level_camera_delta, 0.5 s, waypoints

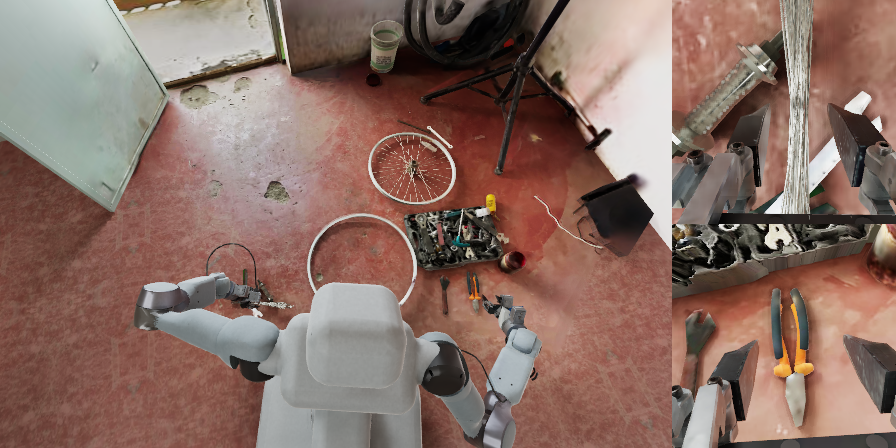R 667 1404 273, 4 73 68, 100 0 -6, 58. L -346 1513 267, 37 93 -5, -13 0 -99, 37. Camera 1557, 0 92 40, 100 0 0

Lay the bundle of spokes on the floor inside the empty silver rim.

R500500500500500500501 L499524499500500500499
